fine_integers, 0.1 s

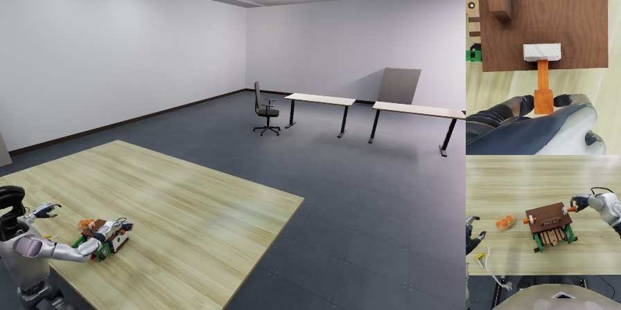R 394 -125 120, -8 26 -96, 97 25 -1, 17, tips -6 80 132, -3 111 131, -12 81 87, -26 81 86, -39 85 77. L 241 247 215, 76 -25 -61, 65 15 75, 41, tips 0 71 135, 0 126 135, 12 82 88, 27 82 88, 40 85 79. Camera -206 -1270 1109, 76 50 -41, 55 -84 0
39406,-12496,11979,-17759,-23016,-2373,1684,-555,8046,13202,-280,11094,13122,-1150,8074,8653,-2637,8135,8572,-3930,8487,7677,24095,24717,21511,15782,16295,4900,4071,4,7064,13549,-36,12604,13506,1173,8172,8808,2678,8198,8805,4013,8550,7934

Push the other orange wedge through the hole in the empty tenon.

39307,-12233,11867,-17738,-23049,-2331,1110,-550,8033,13209,-285,11060,13110,-1148,8075,8645,-2635,8135,8566,-3930,8487,7676,24095,24717,21512,15786,16289,4910,4459,14,7116,13536,-24,12555,13504,1169,8175,8794,2680,8197,8814,4012,8550,7928
